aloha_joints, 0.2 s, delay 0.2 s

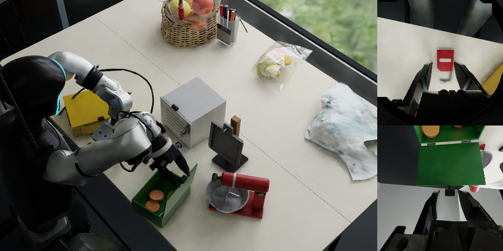R joints -143 -62 140 -44 12 66 71, 235 -250 175, 17 -62 -76, 96 27 0, 36. L joints -91 39 -99 9 -12 -25 -66, 210 31 17, -32 -7 -94, -21 98 -1, 43. Camera -203 -794 1200, 42 49 -76, 77 -64 0
[-1.589, 0.672, -1.719, 0.164, -0.211, -0.445, -1.154, 0.53, -2.502, -1.073, 2.440, -0.769, 0.208, 1.152, 1.239, 0.44]

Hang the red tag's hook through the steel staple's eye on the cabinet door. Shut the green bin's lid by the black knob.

[-1.578, 0.667, -1.728, 0.171, -0.201, -0.449, -1.151, 0.52, -2.502, -1.080, 2.448, -0.768, 0.201, 1.143, 1.237, 0.41]
